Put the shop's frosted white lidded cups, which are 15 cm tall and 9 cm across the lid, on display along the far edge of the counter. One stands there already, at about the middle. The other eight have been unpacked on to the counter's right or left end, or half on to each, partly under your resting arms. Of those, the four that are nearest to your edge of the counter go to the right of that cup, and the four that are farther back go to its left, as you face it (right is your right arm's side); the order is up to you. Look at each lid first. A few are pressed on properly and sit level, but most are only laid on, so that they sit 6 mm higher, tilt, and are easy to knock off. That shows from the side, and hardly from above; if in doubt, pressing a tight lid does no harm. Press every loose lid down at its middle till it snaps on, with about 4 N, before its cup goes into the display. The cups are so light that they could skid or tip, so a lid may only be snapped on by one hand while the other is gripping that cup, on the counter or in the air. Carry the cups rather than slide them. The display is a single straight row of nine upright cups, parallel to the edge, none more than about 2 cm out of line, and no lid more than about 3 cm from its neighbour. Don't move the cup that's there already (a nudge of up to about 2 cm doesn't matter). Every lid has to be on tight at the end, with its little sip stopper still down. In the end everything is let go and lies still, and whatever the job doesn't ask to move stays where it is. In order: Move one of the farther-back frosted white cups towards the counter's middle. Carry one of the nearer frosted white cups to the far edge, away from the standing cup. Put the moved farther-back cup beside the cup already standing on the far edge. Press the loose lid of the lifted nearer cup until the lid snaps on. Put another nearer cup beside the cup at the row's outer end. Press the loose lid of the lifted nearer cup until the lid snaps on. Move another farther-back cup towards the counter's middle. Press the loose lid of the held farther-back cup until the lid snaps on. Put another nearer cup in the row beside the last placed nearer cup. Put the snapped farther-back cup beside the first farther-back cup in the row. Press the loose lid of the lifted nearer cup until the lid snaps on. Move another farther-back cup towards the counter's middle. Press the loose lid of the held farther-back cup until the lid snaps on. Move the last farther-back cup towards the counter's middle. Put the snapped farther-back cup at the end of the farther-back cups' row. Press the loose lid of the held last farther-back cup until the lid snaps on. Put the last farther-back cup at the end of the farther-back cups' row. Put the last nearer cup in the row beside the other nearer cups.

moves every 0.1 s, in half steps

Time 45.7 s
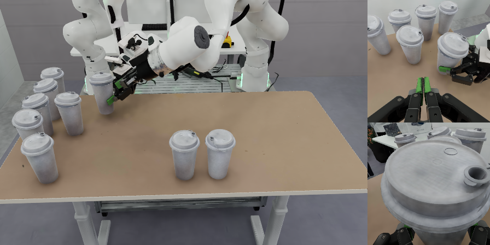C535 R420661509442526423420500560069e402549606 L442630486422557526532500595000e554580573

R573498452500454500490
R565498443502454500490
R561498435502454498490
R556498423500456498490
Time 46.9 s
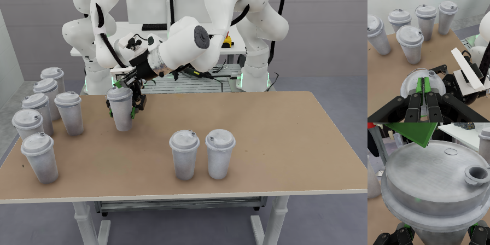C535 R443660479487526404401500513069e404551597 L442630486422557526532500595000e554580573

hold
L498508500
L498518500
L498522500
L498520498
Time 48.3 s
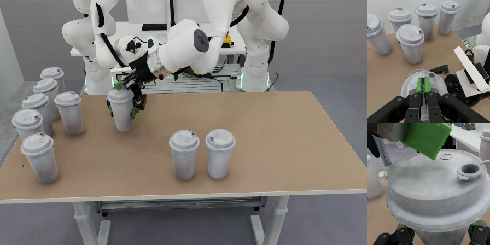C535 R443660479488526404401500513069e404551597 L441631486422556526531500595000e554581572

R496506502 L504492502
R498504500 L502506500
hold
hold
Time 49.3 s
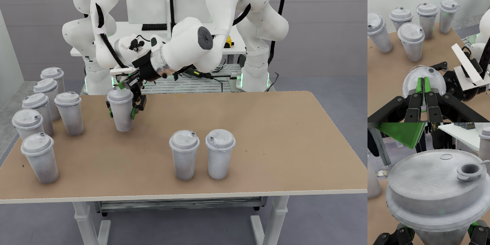C535 R443660479487526404401500513069e404551597 L446630484422557525531500595000e556579573

L599482473
R493500488 L630488469500496500500
R487500475500504500490 L638496471500490500500
R469502438500512500490 L639502477500486500500
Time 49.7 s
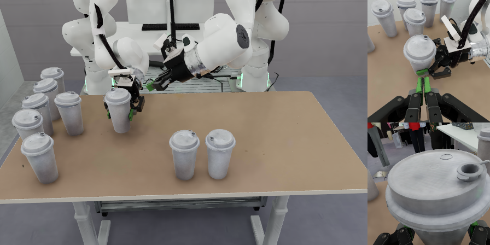C535 R441660475485526405401500516069e404552594 L473628477421557521526500597000e566571574

R458502414500518500490 L637498475500486500500
R446502389500528500490 L625500476500488500500
R442502383502532500490 L613500480500492502500
R444500379502536502490 L575502488
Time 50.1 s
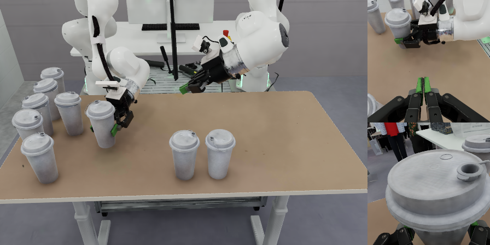C535 R430660456469526409405501532069e408557583 L496628472420558515518500598000e574565578

R442502377502536500490 L546500492
R444502383500532500490 L512498497
R449500391500528502490
R462514422502518502490
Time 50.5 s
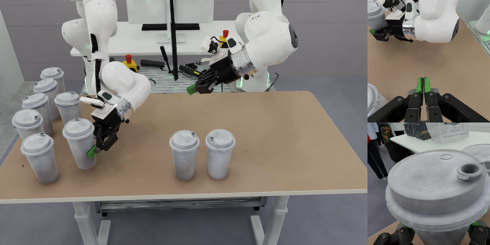C535 R417661430447526419416500555069e413570567 L502628471419557515518501598000e576564578

R477524445502510500490
R491532478
R496526492
R504518500
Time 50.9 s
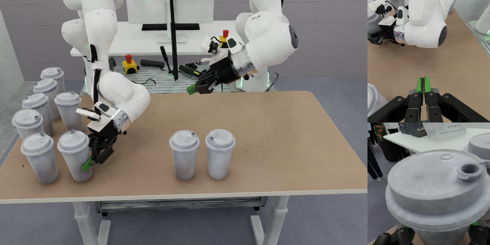C535 R414667425445527421418500557069e414576561 L502628471419557515518500598000e576564577

R502508500
hold
hold
hold
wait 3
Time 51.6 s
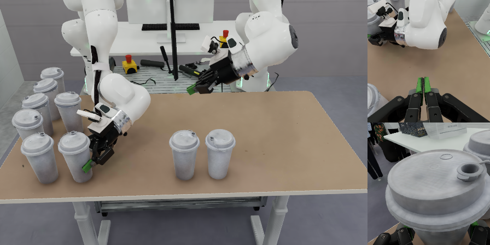C535 R415668425445526421418500557069e415576561 L502628471419557515518500598000e576564577

hold
hold
R500500502500500500514
R500500502500500500512
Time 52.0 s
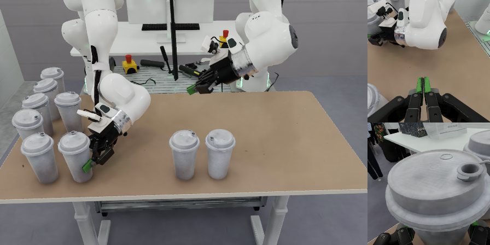C535 R415668425445526421418500557071e415576561 L502628471419557515518500598000e576564577

R502500502500500500512
R502500504500500500506
R509498514
R517494527
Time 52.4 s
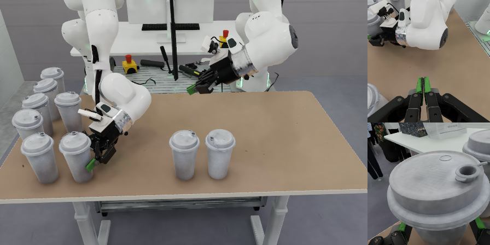C535 R415668426445526421418500557081e415576561 L502628471419557515518500598000e576564577

R539486560
R554484585
R560486615500506500500
R554492627500508500500
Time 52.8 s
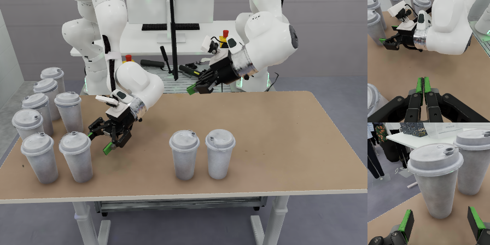C535 R427665445444526422419500558081e417568571 L502628471419557515518500598000e576564577

R533498636500508500500
R517498639500508500500
R479496637502510500500
R457496634502510500500
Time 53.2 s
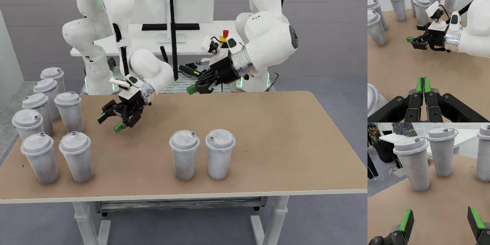C535 R428664473439526425423500563081e416559584 L502628471419557515518500598000e576564577

R434496627500510500500
R428496623500508500500
R432498611500506500500
R437498599
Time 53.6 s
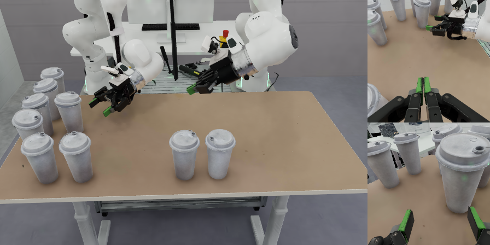C535 R414664497435526428426500567081e407552596 L502628471419557515518500598000e576564577

R457498566500502500500
R474498541
R493498514
R498500506
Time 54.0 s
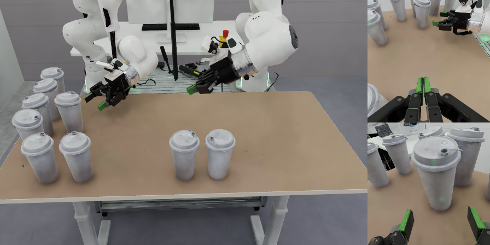C535 R409664504435526429426500568081e403549602 L502628471419557515518500598000e576564577

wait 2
R494504494
R489508487
R472518469
R460528452
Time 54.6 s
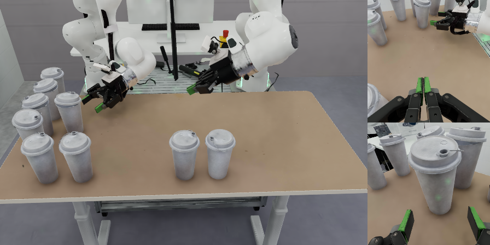C535 R405665501434525429427500568081e403550599 L502628471419557515518500598000e576564577

R447526439
R445518435
R455508444
R462506452
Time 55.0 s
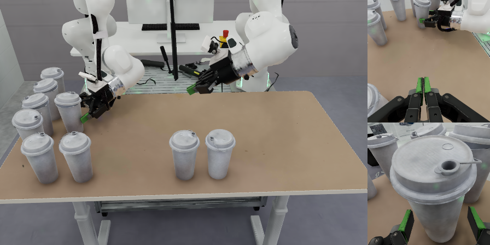C535 R395668490434526429427500568081e403552593 L502628471419557515518500598000e576564577

R478506469
R483506477
R493504490502500500460
R496502494500500500460
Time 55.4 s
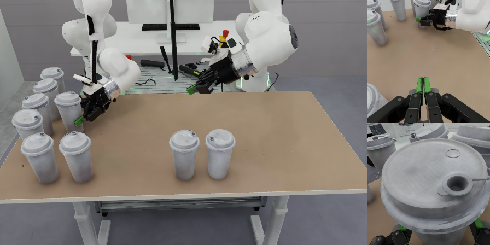C535 R391668486434526429427500568078e403552591 L502628471419557515518500598000e576564577

R500502498500500500460
R500502498500500500460
R500492498502500500460
R500482498502500500460
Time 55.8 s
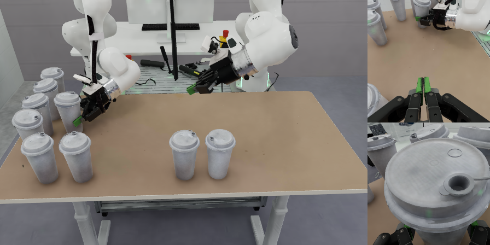C535 R391667485434526429427500568069e402552592 L502628471419557515518500598000e576564577

R510464497
R520454497
R552458493500494500490
R577464488500490500490
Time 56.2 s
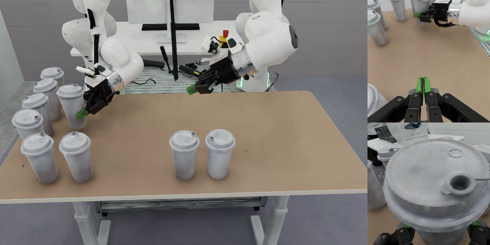C535 R399659484437526427424500565069e400550597 L502628471419557515518500598000e576564577

R595470485500482500490
R601468481500476500490
R605478479500470500490
R605486477500468500490
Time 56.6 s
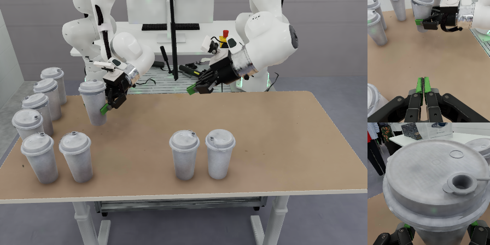C535 R418654481449526418415500553069e401550599 L502628471419557515518500598000e576564577

R607500475500464500490
R609508475500464500490
R607516475500464500490
R611516476500464500490
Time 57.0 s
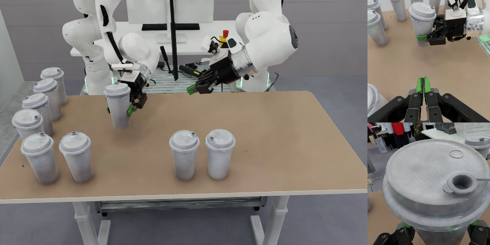C535 R444655476475526407403500526069e406552596 L502628471419557515518500598000e576564577

R611518476500466500490
R609520475500468500490
R601522477500474500490
R593520479500478498490
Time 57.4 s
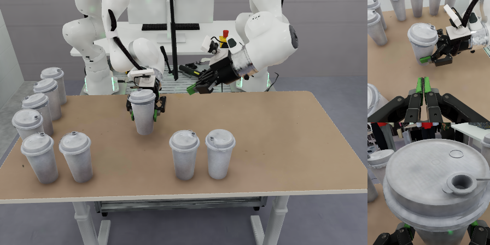C535 R466659472495526404400500505069e412555590 L502628471419557515518500598000e575565577

R567526485500484498490 L484502503
R547536490500490500490 L468504506
R518538493 L427512512
R512530495 L399518515
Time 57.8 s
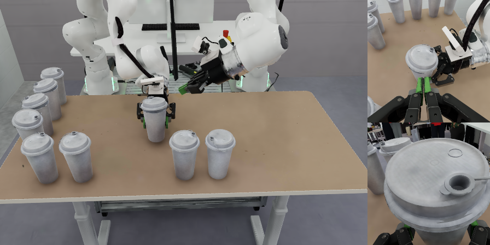C535 R474665470501526403400500499069e417559585 L495628473419557515519500598000e574565578

R502518498 L387532518
R500514498e495504486 L395542515
R500506498e491502488 L433538509
L458524504
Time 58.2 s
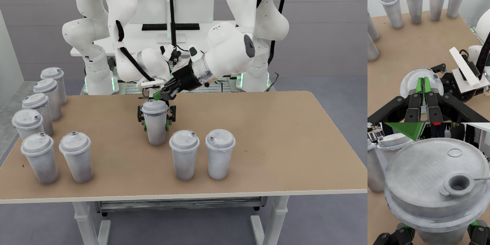C535 R474668470501526403400500499069e417561582 L473637477419557515519500598000e566569577

L488506499
hold
hold
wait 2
L498510498
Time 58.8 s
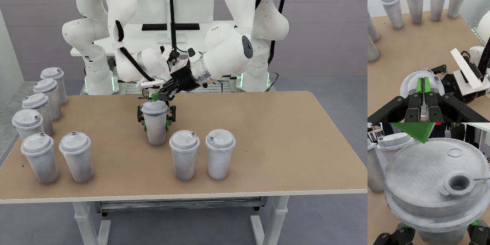C535 R474668470501526403400500499069e417561582 L472637476419557515518500598000e565569576

L498520498
L498526498
L500522498
L500514500
